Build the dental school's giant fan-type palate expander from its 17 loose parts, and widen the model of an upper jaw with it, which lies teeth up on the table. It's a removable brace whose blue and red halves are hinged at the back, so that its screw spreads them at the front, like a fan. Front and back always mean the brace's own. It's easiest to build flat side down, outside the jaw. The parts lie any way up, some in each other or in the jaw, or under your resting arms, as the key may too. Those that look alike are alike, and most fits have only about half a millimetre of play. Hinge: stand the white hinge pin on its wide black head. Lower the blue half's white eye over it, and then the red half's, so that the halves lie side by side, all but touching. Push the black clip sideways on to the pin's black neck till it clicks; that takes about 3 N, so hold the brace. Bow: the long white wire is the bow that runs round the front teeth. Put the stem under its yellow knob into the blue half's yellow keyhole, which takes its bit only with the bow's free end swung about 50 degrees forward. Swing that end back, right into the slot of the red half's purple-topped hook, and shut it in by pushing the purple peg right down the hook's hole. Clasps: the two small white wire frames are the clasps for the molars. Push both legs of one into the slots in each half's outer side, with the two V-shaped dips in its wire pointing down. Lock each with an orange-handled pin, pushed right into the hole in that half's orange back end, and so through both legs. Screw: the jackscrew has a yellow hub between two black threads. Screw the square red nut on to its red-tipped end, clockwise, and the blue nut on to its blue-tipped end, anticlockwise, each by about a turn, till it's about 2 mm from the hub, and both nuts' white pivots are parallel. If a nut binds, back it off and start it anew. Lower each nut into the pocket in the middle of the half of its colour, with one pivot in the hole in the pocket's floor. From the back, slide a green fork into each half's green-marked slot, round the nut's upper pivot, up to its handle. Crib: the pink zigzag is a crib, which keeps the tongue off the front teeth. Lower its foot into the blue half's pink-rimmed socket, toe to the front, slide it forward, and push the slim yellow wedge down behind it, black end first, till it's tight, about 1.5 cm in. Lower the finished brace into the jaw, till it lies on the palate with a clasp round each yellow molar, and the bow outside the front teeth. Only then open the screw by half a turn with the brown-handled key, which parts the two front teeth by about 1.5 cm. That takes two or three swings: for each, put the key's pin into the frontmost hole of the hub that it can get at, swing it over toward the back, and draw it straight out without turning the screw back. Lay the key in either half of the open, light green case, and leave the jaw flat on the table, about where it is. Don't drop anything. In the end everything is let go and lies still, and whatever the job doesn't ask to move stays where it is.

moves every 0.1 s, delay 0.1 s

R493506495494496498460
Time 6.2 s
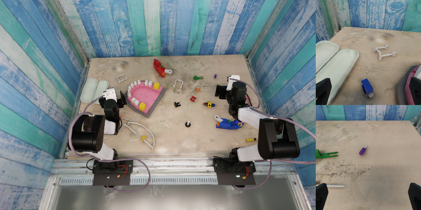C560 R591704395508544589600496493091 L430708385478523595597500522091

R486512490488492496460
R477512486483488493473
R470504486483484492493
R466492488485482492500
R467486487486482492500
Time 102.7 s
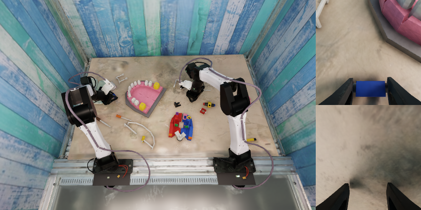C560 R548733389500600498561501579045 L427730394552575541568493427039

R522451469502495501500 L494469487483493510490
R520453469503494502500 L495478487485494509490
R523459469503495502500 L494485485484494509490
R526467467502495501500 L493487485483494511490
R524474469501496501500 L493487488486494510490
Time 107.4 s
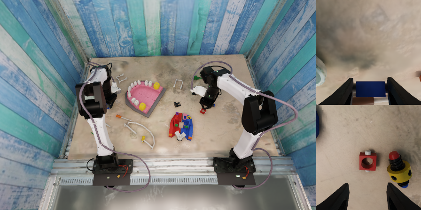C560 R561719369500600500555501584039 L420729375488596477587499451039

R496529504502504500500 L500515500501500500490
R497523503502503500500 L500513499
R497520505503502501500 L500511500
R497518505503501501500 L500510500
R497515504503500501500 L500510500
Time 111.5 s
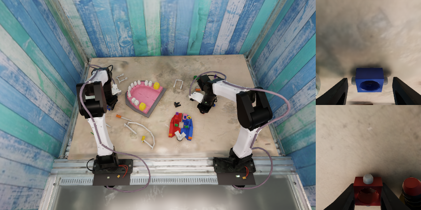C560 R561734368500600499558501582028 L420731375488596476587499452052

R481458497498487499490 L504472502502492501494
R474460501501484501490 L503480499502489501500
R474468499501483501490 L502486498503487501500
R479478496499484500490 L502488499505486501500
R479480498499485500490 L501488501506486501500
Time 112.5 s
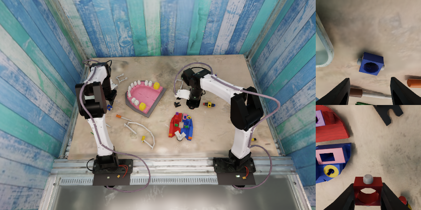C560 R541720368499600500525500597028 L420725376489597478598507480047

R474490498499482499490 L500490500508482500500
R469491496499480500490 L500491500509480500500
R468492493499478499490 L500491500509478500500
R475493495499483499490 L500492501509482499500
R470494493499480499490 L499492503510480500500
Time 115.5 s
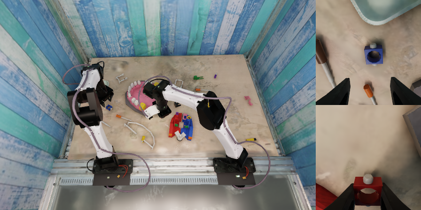C560 R499730360500600499452501588028 L420719374499600493555506583047

R496500501 L499495505508494499500
R497500501 L498494506508496499500
L498495506507497499500
L498495506507498499500
L498495506506499500500
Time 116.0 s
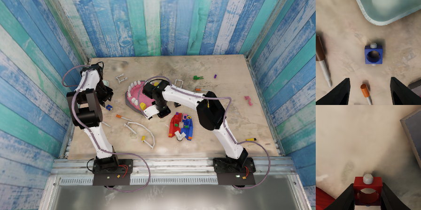C560 R499730360500600500451500587028 L420719374500600496551504586047

L499497505505500500500
R499498500 L500499503
R499498500
hold
R499498500
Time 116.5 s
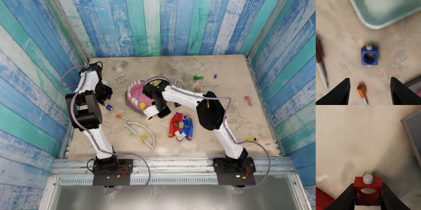C560 R499730360500600500451500587028 L420718375500600500551500586047

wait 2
L499510503500500500500
L498520506502500501500
R499503501 L498527505
R499506502499499501490 L499529505
R500508503 L499525506
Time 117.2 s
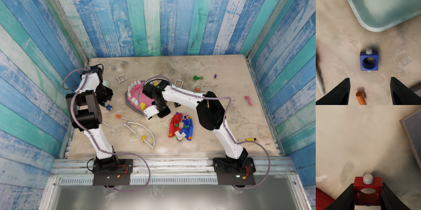C560 R498730360499600500450500587028 L420723375500600502551499586047

R501510502 L499522506500500500500
R503511501 L500522503
R505511500498501499490 L500523501497500499500
R507512499498501498490 L500521499496500499500
R508512498498501497490 L500521498496500499500
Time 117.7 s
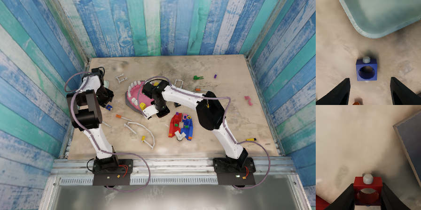C560 R497731361497600501449498586028 L419727376499600504551497586047

R508512498498501497490 L501520497496500499500
R509512498497501497490 L501521495495500499500
R509511498497501497490 L501520496495500499500
R508511498498501497490 L501518497495500499500
R507509497498501497490 L501515497496500499500
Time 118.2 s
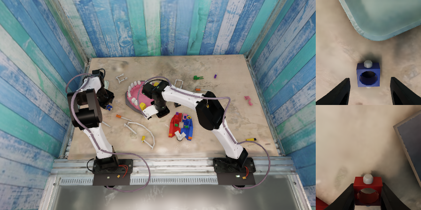C560 R497732360498600500449499586028 L419730376500600503550498586047

R505506498 L501513498496500499500
R503502500 L501513498496500499500
L500512498496500500500
L500510498497500500500
L500505500
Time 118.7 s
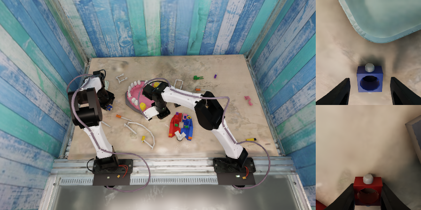C560 R498734360499600499449501586028 L420733375500600500550500586047

hold
hold
hold
R501499500500500500519 L501500500500500500492
R501499500500500500519 L501500500500500500492
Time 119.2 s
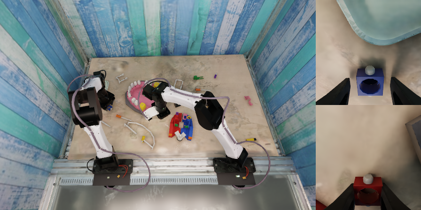C560 R498734360499600499449501586032 L420733375500600500550500586043

R501499500500500500513 L501500500500500500484
L501500500500500500484
L501500500500500500484
L501500500500500500484
L501500500500500500492
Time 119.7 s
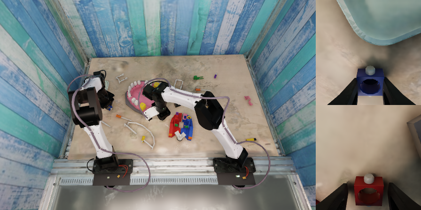C560 R498734360500600499450501586045 L420733375500600500550500586028

L500500500500500500492
L500500500500500500492
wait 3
R502491498499500499500
R505483496498500498500
R505472496 L501491496498500500490
R503461498 L501482493497500499490
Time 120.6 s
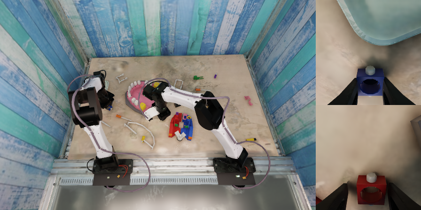C560 R499733359501600497450503586045 L420733375500600500550500587028

R515454507500505502508 L500472496498500500490
R530452513500509503508 L500463501501500500490
R543457516499512503505 L500467504
R545460515500512504500 L500474501
R540467510500510504500 L500479497
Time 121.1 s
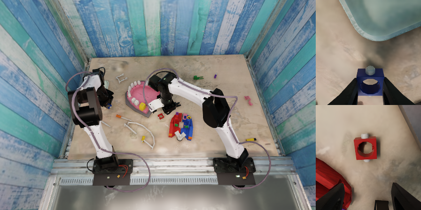C560 R510721367498600498460501592053 L420729376501600498550501587028

R537474506499509503500 L500479498
R536477506499509504500 L500480499
R536478506499509504500 L500482501
R538478507500509504500 L500488501
R538478508502509505500 L500496500
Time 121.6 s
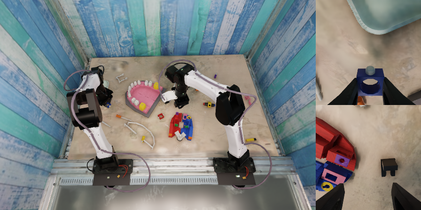C560 R526716372496600497475502597053 L420724375500600501550499587028

R536480506502508505500
R536483507503509505500
R535485510504509506500
R534487511504509506500
R534489511505509506500
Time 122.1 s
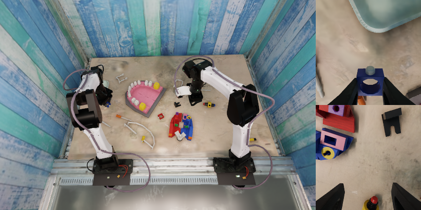C560 R544714374495600495491504599053 L420723375500600500550500587028

R534490511506509506500
R533492510506508505500
R531492510506508505500
R527493509506507505500
R523494507506506505500
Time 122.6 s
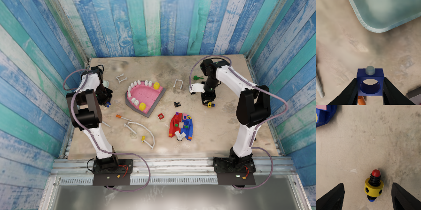C560 R561715377492600496506504600053 L420723375500600500550500587028

R518493506506504504500
R512491507506503504500
R508491507506502503500
R506491505506501503500
R505491504505501503500
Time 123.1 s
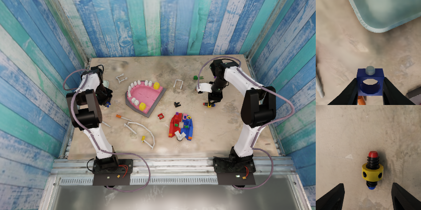C560 R569717377490599497513504599053 L420723375500600500550500587028

R505490504505501503500
R505490505505501503500
R505491504505501503500
R504491504505501502500
R501490505506500502500
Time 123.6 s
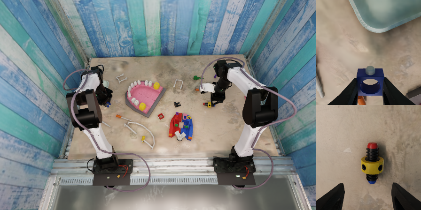C560 R572717377490599497517505598053 L420723375500600500550500587028

R498489505506499502500
R497489505506499502500
R497489505505499502500
R497489505505499502500
R497489505505499502500
R497490505505499502500
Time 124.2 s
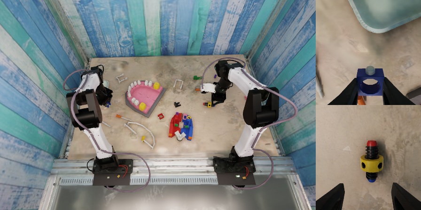C560 R572717377489599499517503599053 L420724375500600500550500587028

R498493504504499501500
R498497503
hold
hold
hold
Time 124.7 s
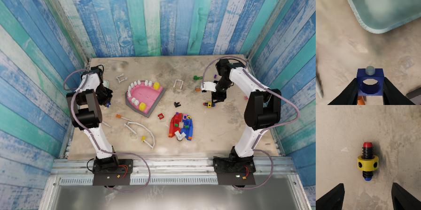C560 R572714378488599502516500599053 L420724375500600500550500587028

hold
R497510504501500500500
R495518508503500500500
R495526506
R496530503
R496528503
R495527503
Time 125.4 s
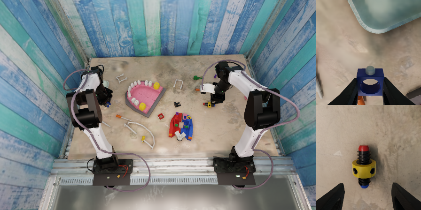C560 R572721379487599506516496599053 L420724375500600500550500587028

R495521502
R496522501
R496522500496501499500
R497524498496501499500
R497523497495501499500
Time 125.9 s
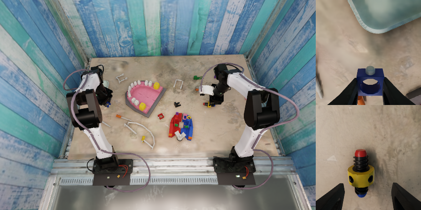C560 R571724380487599508515494599053 L420724375500600500550500587028

R497522495495502499500
R497522494494502499500
R497523492493502499500
R498523492493502499500
R498520493494502499500
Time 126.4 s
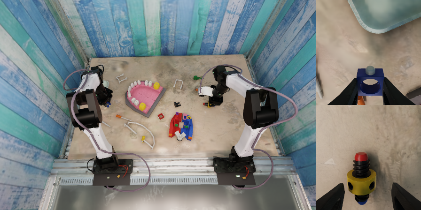C560 R571727380487599506515496599053 L420724375500600500550500587028

R498517494495501499500
R498515494495501499500
R498515494495502499500
R498515494495502499500
R498513494495501499500
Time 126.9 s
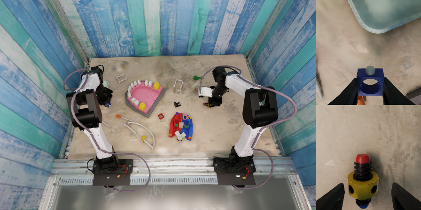C560 R570729379487599505516497599053 L420724375500600500550500587028

R500508497497501499500
R500503499
hold
hold
hold
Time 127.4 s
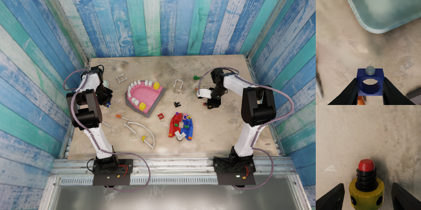C560 R570731379488599503517499599053 L420724375500600500550500587028

R501500500500500500460
R501500500500500500460
R501500500500500500465
R501500500500500500465
R501500500500500500465
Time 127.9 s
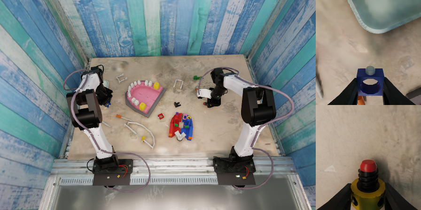C560 R570731379488599503517499599036 L420724375500600500550500587028

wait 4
L503498500500506502490
L506496500500511505490
L511492500501518507490
L515488501502523510490
L516485500503525511490
L515481498505525512490
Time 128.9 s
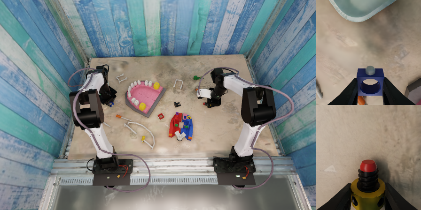C560 R570731379488599503517499599036 L426724376497600500566503575028

L514477498506524512490
L514475499507524513490
L514475501507524513490
L514477499506524513490
L514477498506524513490
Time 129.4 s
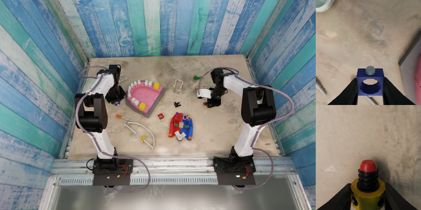C560 R570731379488599503517499599036 L436719376487599506586508551028

L514476498506524513490
L515475499507524513490
L515475499507524513490
L515477499507524513490
L516479499507524513490
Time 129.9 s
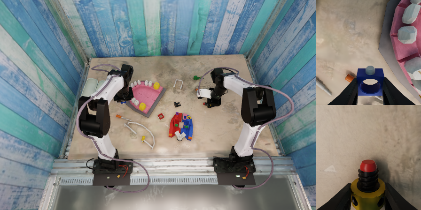C560 R570731379488599503517499599036 L447714375480597515596516522028

R501491496498501499490 L516480498508523514490
R501482492496502499490 L516481498508523514490
R498469490495508500490 L517480499509523513490
R495458490495514500490 L517480501510523513490
R490456491496521501490 L518479501510523513490
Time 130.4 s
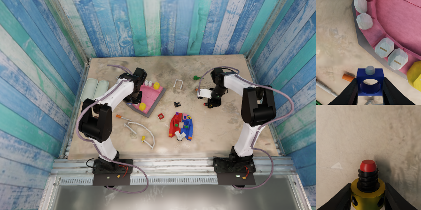C560 R570728377488599499521504598036 L458711373474594524596528492028

R486457488496525501490 L519479501510522513490
R484460485496526501490 L520479501511522513490
R483461485496527501490 L520479500511522512490
R483462484496528501490 L520478500511522512490
R484463484496528501490 L521477500512522512490
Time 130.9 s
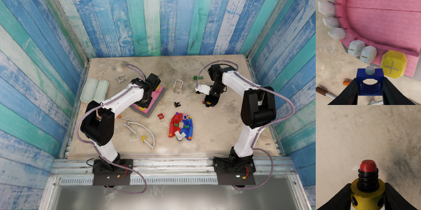C560 R565721373489599495547509588036 L469709370472589536584541465028

R484463484496528501490 L522477500512521512490
R484463484496528501490 L522478499513521512490
R483464484496529501490 L522478499513521512490
R483464483496529501490 L523478498513521512490
R484465482496529500490 L524476497513521512490
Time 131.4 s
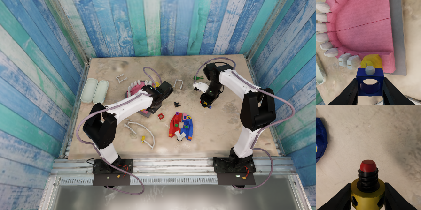C560 R559715369490599491572513568036 L482707367473583549564554445028

R485466482496528500490 L525476497514520512490
R485466481496528500490 L525476496514520512490
R485467481496528500490 L525477496514520512490
R486468481497528499490 L525477495514520512490
R486468481497529499490 L526478495515519512490
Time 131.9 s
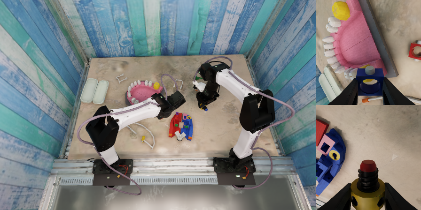C560 R554711364490599488590514542036 L494703362479575563537565434028

R487469481497529499490 L527479494515519512490
R487469481497529499490 L528479493515519513490
R488470481496528498490 L528481491515519513490
R488471480496528498490 L529482491515518513490
R488472480496528498490 L530483490516518513490
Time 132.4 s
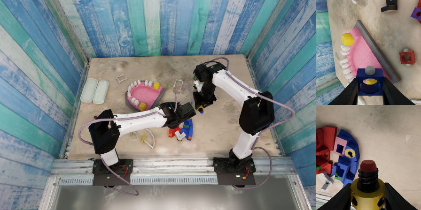C560 R549707359491598485599511512036 L507699356489566575507575435028

R489473478496528497490 L531483489516517513490
R489473479497527497490 L531481488517517512490
R490472480497526497490 L532480486518517512490
R492473483499520498490 L532478485518517511490
R494475485500515499490 L532478484519517510490
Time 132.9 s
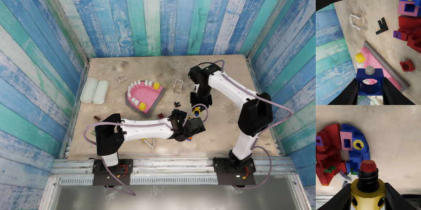C560 R544705353492598482599505484036 L520698347501555583477581446028

R497477488501509500490 L532479483519516510490
R500478491501506501490 L532479481519516510490
R501478492501504502490 L531482479519515510490
R501478493502503502490 L529483480519514509490
R502479493502503502490 L520484487516509506490
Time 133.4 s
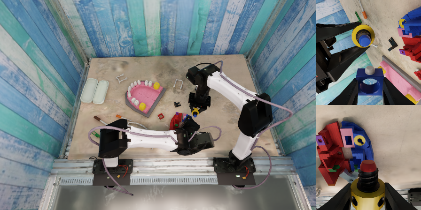C560 R543705352492598481597503478036 L534695337517543589454583468028

R502479494502502502490 L518486493515507504490
R501481494 L516487496513506503490
R501488496 L516489497512505502490
R501497497 L510492502509502501490
R500502498 L505494507507500499490
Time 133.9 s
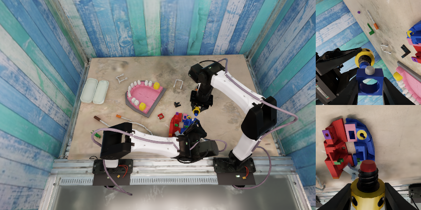C560 R544698350490598484597506476036 L541694333525536590444581482028

R500503500 L500495511506498498490
R499503501 L499496511505497498490
R499503501 L499496513504496497490
R499503501 L498497515504496497490
R499503501 L498497514504496497490
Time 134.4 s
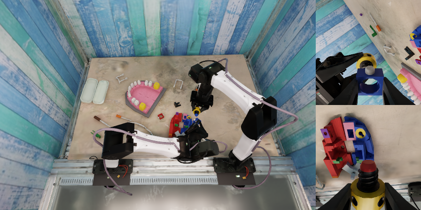C560 R544698350490598483597506476036 L542695335525535590443581484028

R499503501 L498496511503497497490
R499503501 L499495508503497497490
R499503501 L498495506503497497490
R500503501 L498495505503497497490
R500503501 L498495505503497497490
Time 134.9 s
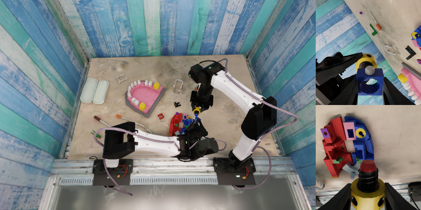C560 R544698350490598483597506476036 L542695336524535591443581485028

R500503501 L498495506503497497490
R500503501 L498496505503497497490
R500502501 L497496505502497498490
R500502501 L498497503
R500502501 L498498501
